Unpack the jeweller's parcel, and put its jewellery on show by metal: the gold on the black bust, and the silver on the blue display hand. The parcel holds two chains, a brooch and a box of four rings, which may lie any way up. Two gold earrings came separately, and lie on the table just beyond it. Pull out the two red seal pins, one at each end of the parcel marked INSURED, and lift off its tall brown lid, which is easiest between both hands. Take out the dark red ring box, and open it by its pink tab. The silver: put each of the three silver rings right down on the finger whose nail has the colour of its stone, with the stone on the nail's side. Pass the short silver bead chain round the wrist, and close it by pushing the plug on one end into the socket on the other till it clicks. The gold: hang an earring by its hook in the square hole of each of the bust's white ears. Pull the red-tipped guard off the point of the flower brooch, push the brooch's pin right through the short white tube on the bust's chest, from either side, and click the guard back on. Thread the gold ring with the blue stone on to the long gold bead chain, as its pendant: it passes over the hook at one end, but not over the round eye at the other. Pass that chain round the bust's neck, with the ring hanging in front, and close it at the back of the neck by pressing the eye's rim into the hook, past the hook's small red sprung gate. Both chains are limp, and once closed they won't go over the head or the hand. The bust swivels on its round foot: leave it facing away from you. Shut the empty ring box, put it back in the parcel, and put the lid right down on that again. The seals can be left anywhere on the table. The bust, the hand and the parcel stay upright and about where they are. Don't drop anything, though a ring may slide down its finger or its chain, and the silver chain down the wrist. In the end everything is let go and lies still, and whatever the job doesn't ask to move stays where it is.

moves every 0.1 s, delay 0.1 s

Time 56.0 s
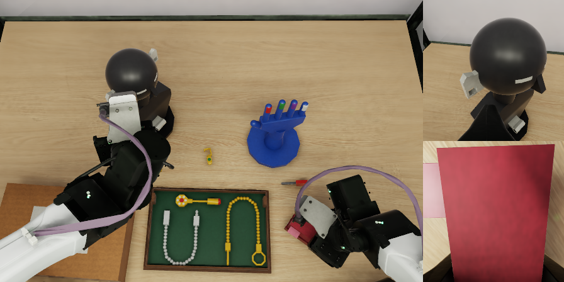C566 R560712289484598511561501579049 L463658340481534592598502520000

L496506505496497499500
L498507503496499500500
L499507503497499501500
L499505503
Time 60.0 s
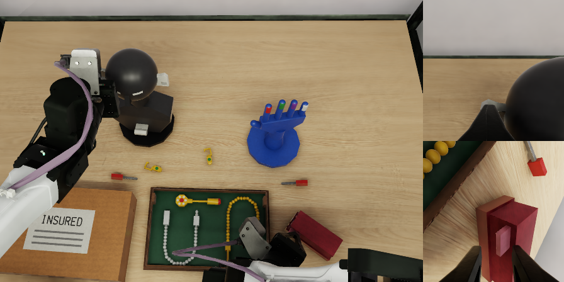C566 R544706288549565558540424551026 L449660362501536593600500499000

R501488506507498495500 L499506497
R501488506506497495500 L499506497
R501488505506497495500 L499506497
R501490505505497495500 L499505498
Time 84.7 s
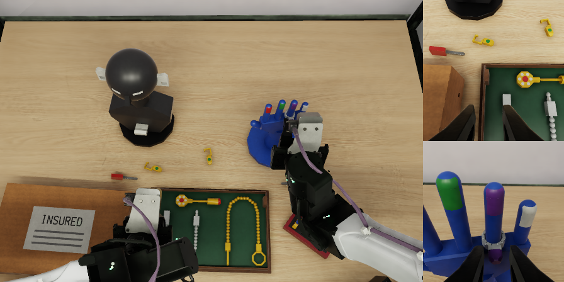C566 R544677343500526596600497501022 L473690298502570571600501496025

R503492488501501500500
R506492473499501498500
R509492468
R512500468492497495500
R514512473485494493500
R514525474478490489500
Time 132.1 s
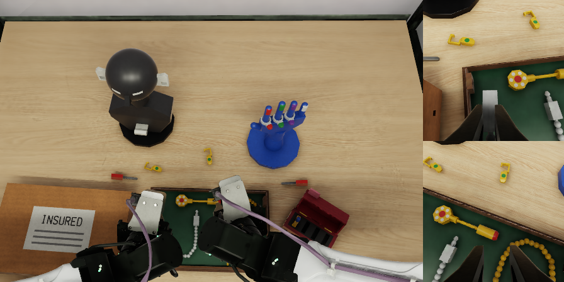C566 R509696304475570567593499535022 L474699302521566572597497475012

R489505497501507500500 L491498499499532506490
R479511494501514501500 L493498498499532505490
R480510495500513501500 L497504495499526505490
R477511494500516502500 L497507492498525506490
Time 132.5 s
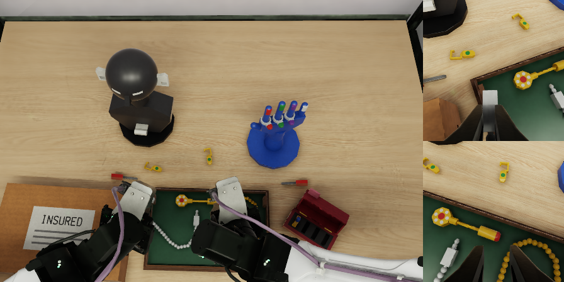C566 R504699303480570568595498530022 L470694304536565567589498454012

R484507496501517503500 L497509490497524506490
R481506496502518503500 L494507492497522505490
R487507495501513501500 L496507492497518504490
R492506495501512500500 L500505491498517502490
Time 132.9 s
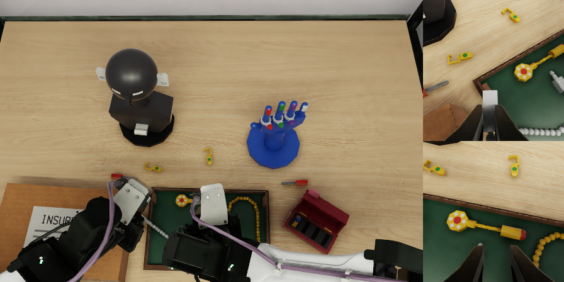C566 R498701302487570570598501518022 L468694304543568559581501441012

R494504497501511500500 L501505492497515502490
R492504496502510500500 L500503494498513501490
R492506495501509500500 L500501495498512500490
R494506495501509499500 L502498496499512500490
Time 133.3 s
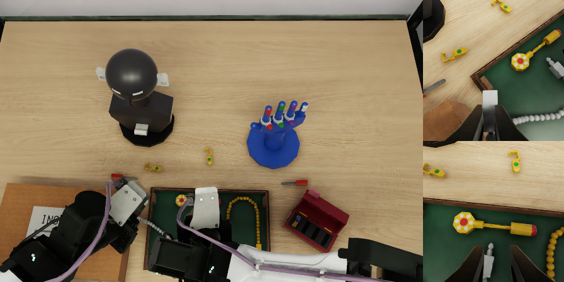C566 R496702302492570571600502509022 L467696302547571553574501433012

R494505496501508499500 L502496497500511499490
R493504496502508499500 L503494499500511499490
R496504495502506498500 L503494499500509498490
R498503496502505498500 L504494500500507498490
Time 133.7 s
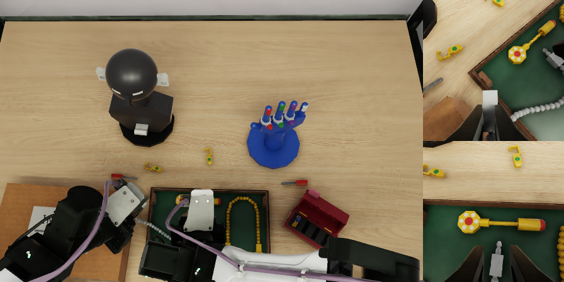C566 R494703301495570571600504503022 L466696302550571549569501428012

R500502496501503497500 L505495499501505498490
R501501497502502498500 L505495499500504498490
R500500498502501498500 L504495500501503498490
R500501498502501497500 L504496500500503498490
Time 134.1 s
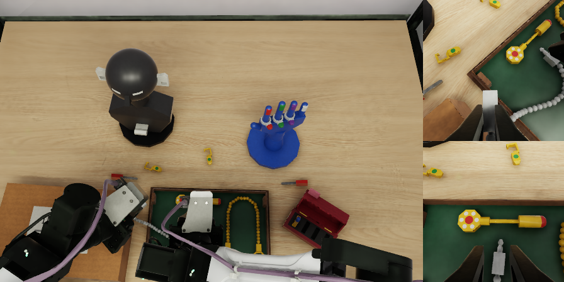C566 R494703301497570572600504501022 L466696301551571548567501426012

R500501498 L503496501
L503497501
L502497502
L501498501
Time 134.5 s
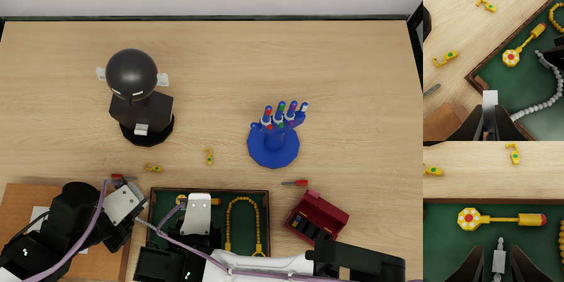C566 R494704301499569573600501500022 L467694301554570547566500425012

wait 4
R498505497498499501500
R498510495497498501500
R498511495497498501500
R498515494497499500500
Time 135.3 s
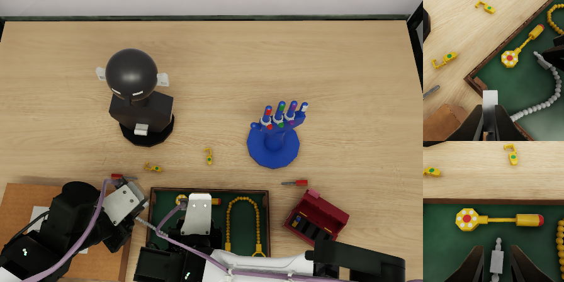C566 R494704301499568573600501500022 L467694301554570547565500424011

R499518494496499499500
R500519495496499499500
R500518496496500500500
R499516496496500501500
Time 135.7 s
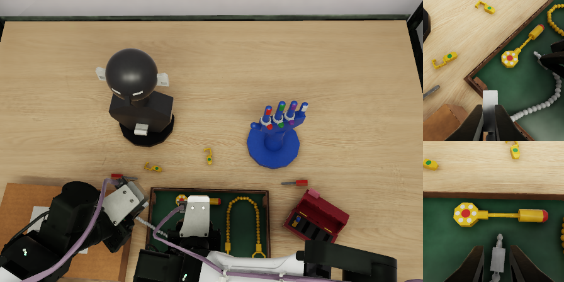C566 R494707300500569573600499501022 L467694301554570547565500424011

R500518496496500501500
R500516496496500501500
R500513496496500501500
R501511496496500501500
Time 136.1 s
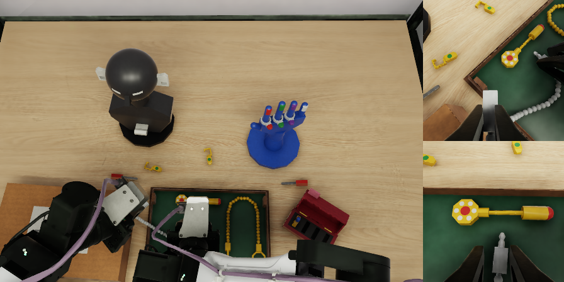C566 R493709300500569572600499500022 L467694301554570547565500424011

R501510496496500501500
R501509495496500501500
R501509495496500501500
R502509496496500500500
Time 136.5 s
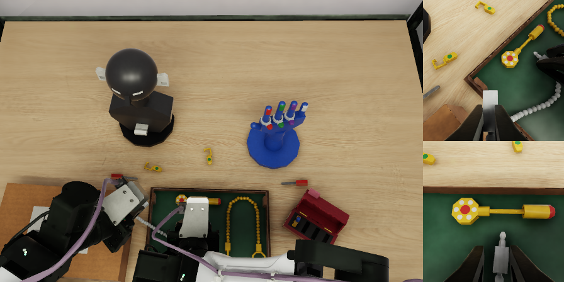C566 R493709300500569572600500500022 L467694301554570547565500424011

R502507497
R502505498
R501502499
hold
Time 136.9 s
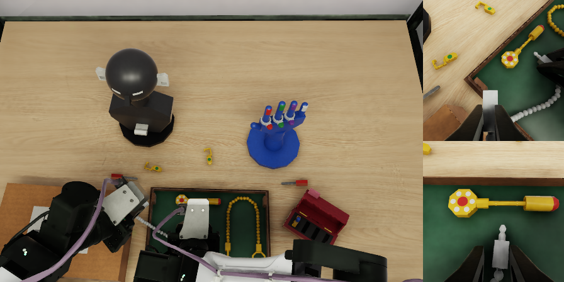C566 R493711299500572570600500500022 L467694302554570547565500424011

hold
hold
R501499501501500500478
R501499501501500500478
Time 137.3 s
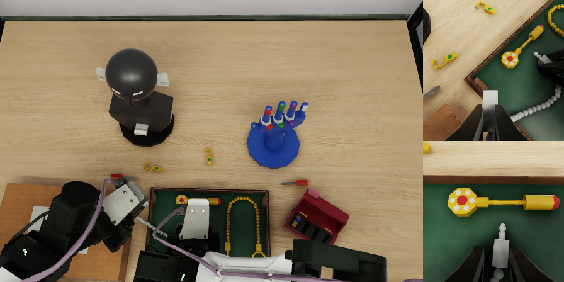C566 R493712299500572570600500500012 L467694302554570547565500424011

R501499501501500500488
R501499501501500500490
R501499501501500500490
R501499501501500500490
hold
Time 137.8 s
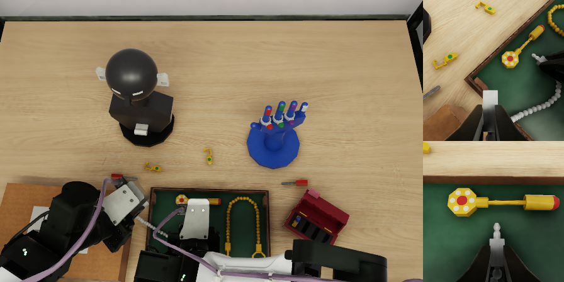C566 R493712299500572570600500500011 L467694302554570547566500424011

hold
hold
hold
R502484502502493501490 L500496500502497499490
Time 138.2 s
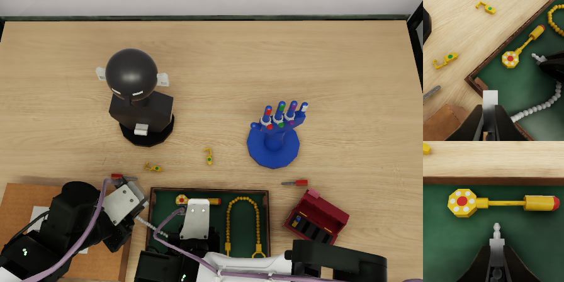C566 R493712299500571570600500500011 L467694302554570547566500425011

R504470504505487502490 L501492500503495498490
R504465504506485502490 L501492499503495497490
R496452506508482504490 L502490498503494496490
R489445509509480507490 L501491498503492496490
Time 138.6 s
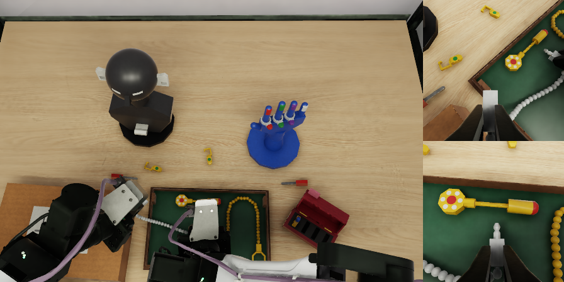C566 R497706298492569572599500511011 L467692302553567551569502427011

R492454509508482505490 L501494497502493497490
R496450512509481505490 L503489498504489496490
R497447512509478505490 L503483500506485495490
R512445517509477504490 L517472506507483494490
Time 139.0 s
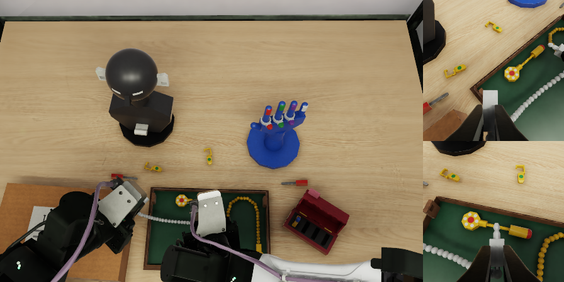C566 R498695300479564574597502525011 L468687302553563557572502431011

R524440522509477505490 L529463514507482493490
R527446524508480505490 L533462522506483493490
R525456521507482503490 L531466525506484494490
R520466517506482501490 L526471523505486494490
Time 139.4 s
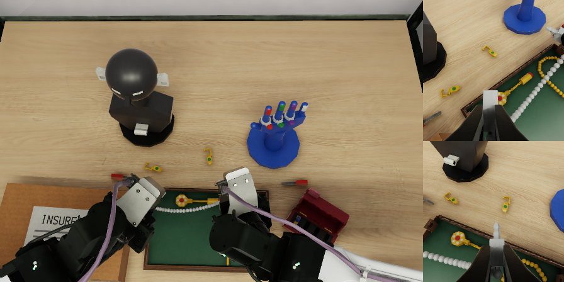C566 R511678309465557574592505539011 L480678305548558566579503439011

R509479509504484500490 L516479515504490496490
R512478509504485501490 L520475513504492495490
R514475510504485502490 L522477512504493496490
R522471513504485502490 L528476513503493497490
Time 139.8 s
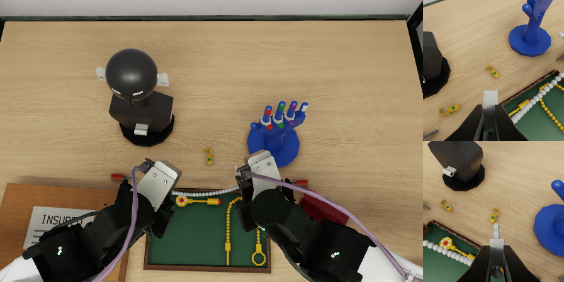C566 R517674312460556573589504546011 L486672309545555571583503445011

R517474511505487502490 L522481510503495497490
R514474508505485501490 L521480510503494497490
R513474508504484501490 L520480510503494497490
R520470512505484502490 L527478512503494498490
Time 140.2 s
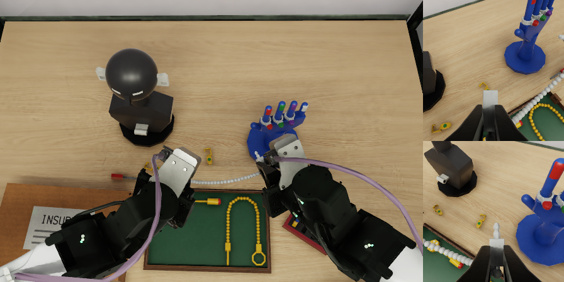C566 R527670317456554571586504550011 L494666313544552574585502448011

R514467510506486503490 L521484508502495499490
R510459509508484504490 L520485508502495499490
R510456509509482504490 L519484508502494500490
R517454513509482504490 L524481510502494500490
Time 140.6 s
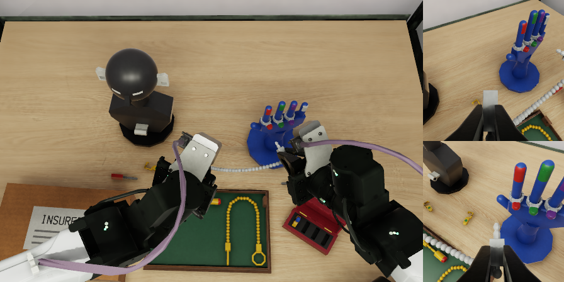C566 R537666322452555568583505555011 L504658318543548577587501451011

R513460511509485504490 L519486506501495500490
R510462509509482503490 L517488506501495501490
R510463509509481503490 L517489506501494502490
R518458513509482503490 L523485508501494502490
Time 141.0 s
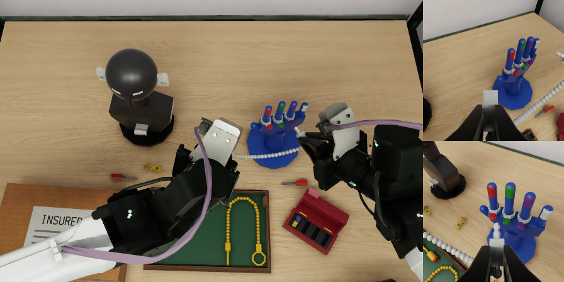C566 R546660327447553566580506560011 L512652321541545579589500454011

R514460511510485503490 L518489505501495501490
R509461512510483503490 L515489510500495502490
R508463515510483503490 L514488515500494502490
R513459522510483503490 L520483521501494502490
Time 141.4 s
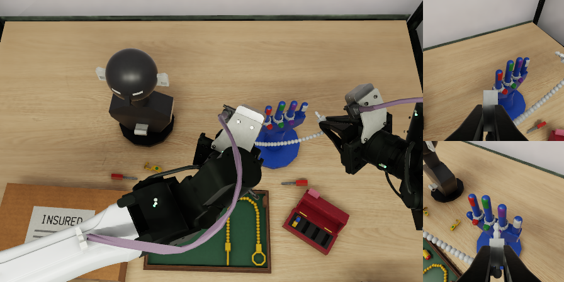C566 R554653332441550564576506565011 L521646325540543581590499456011

R509461532510486503490 L511487530501495502490
R498465535510487502490 L498494537500495503490
R489470533509488502490 L489499538499496504490
R486473536508491502490 L488500539499499505490
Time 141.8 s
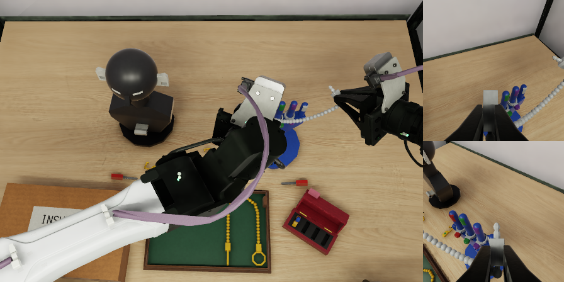C566 R559649342438549562573506568011 L525640334537540584592498461011

R483472540509492502490 L491501536499502505490
R483472539509493502490 L493503532498503505490
R486486536510495502490 L495518527498503504490
R490501531509497502490 L497531521498504504490
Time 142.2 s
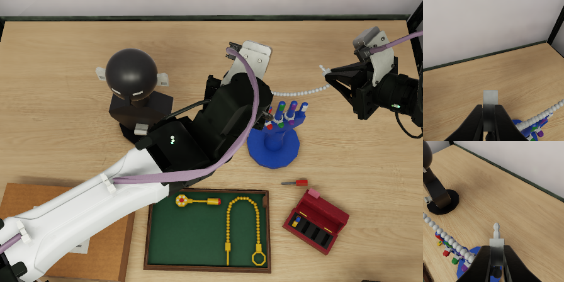C566 R556648353435549558569506572011 L521639348534540585593498464011

R492515522509497502490 L501546510498504504490
R494526515508497502490 L503556503499504503490
R495521510507497502490 L504549499499503503490
R495518509508497502490 L504546498
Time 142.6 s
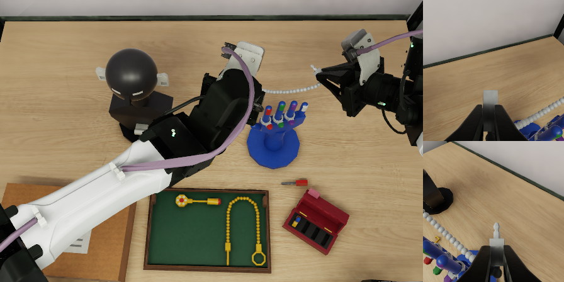C566 R555660357435549558569507572011 L519652352534543583593500462011

R495516510510497502490 L504541499
R495513509510497502490 L503534498
R494519509508497502490 L503542497
R494520510509497502490 L503545497
